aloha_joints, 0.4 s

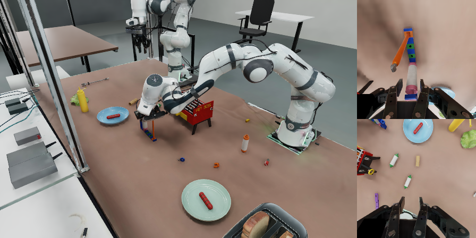R joints 19 -41 -7 -146 -4 107 -9, 334 -459 341, -1 0 -100, 42 -91 0, 36. L joints -30 56 -13 -67 -25 135 -101, 591 -60 99, -8 -50 -86, 99 -15 0, 42. Camera 1126 908 806, -53 -65 -55, -78 63 0
[-0.524, 0.971, -0.231, -1.176, -0.442, 2.357, -1.765, 0.51, 0.333, -0.714, -0.114, -2.557, -0.069, 1.863, -0.162, 0.43]

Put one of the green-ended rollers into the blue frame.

[-0.511, 0.930, -0.232, -1.215, -0.448, 2.351, -1.758, 0.50, 0.341, -0.636, -0.092, -2.545, -0.060, 1.934, -0.088, 0.43]
